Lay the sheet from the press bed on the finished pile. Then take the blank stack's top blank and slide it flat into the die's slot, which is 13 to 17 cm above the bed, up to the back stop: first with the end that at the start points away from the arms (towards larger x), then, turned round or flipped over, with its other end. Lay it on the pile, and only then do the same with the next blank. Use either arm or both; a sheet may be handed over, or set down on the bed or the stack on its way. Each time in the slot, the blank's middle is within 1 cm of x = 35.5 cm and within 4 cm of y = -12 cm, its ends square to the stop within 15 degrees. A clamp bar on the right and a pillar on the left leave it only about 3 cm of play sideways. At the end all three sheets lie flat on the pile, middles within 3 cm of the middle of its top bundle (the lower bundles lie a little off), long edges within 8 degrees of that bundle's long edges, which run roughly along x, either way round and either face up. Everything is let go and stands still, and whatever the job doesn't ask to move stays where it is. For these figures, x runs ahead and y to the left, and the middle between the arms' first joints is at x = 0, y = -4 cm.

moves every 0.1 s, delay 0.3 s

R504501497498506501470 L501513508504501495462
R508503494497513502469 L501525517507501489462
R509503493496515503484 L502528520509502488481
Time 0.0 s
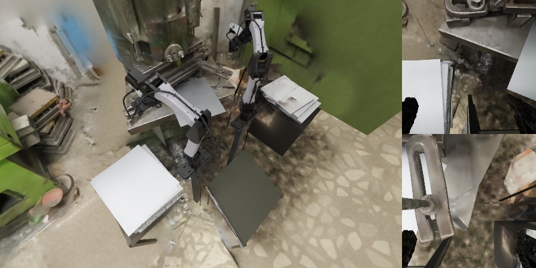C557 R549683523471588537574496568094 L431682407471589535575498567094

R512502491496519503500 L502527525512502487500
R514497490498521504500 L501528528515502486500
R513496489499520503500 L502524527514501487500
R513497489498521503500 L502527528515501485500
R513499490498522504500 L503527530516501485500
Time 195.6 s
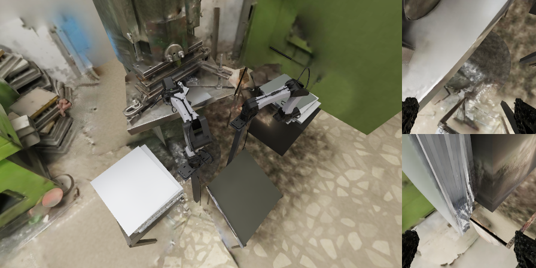C557 R659806501513558580436567462091 L469714437506586551591517461093

R495473491503496490500
R497473492503496490500
R497474493504496490500
R498475494504496491500
R497474494503497491500
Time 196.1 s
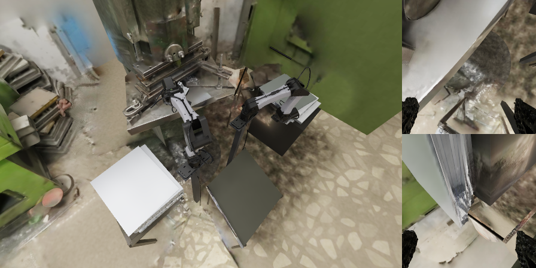C557 R655802498514557581438568462093 L469714437506586551591517461093

R496472493503497491500
R499474495503497491500
R503477497503497491500
R504481498503496491500
R503482499503496492500
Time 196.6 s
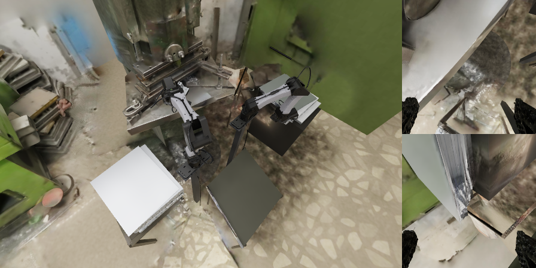C557 R651799496514557581438569462093 L469714437506586551591517461093

R503482499503497492500
R503482498503497493500
R503482498503497493500
R503482498503497493500
R503482498503497493500
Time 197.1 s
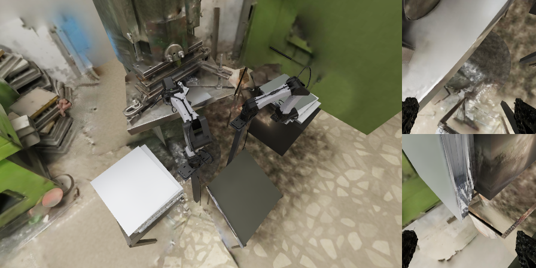C557 R652798495515557581439570462093 L469714437506586551591517461093

R503482499503497493500
R503485499502497494500
R502491500502498496500
R499496500501498497500
R499497500
R499497500
R499497499
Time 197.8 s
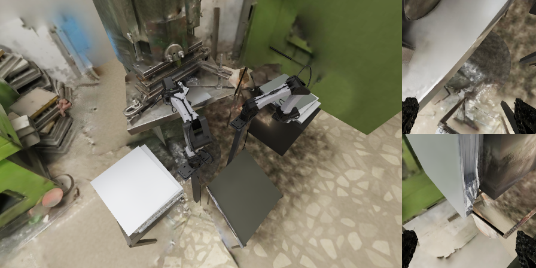C557 R653794495516554583443573463093 L469714437506586551591517461093

R499497499
R499497500
R499497500
R499497499
R499497499
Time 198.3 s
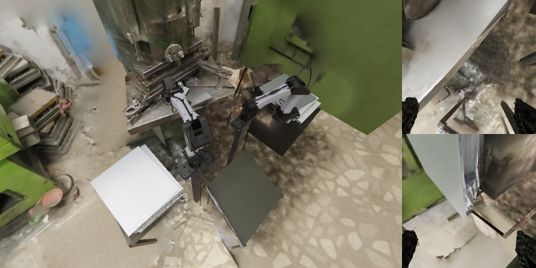C557 R653794495516554583444574463093 L469714437506586551591517461093

R499497500
R499497500
R499497499
R499497499
R499497500
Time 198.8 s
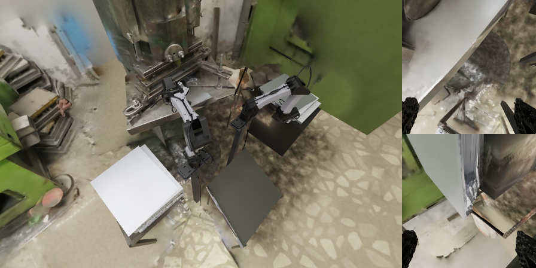C557 R653794495516554583444574463093 L469714437506586551591517461093

R499497500
R499497499
R499497499
R499497500
R499497500
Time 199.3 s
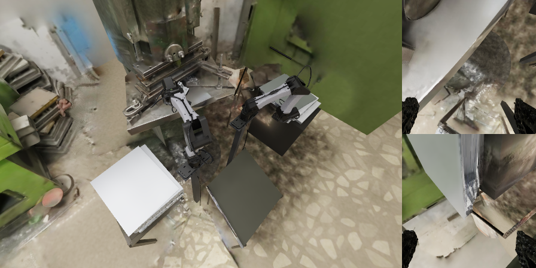C557 R653794495516554583444574463093 L469714437506586551591517461093

R499497500
R499497499
done
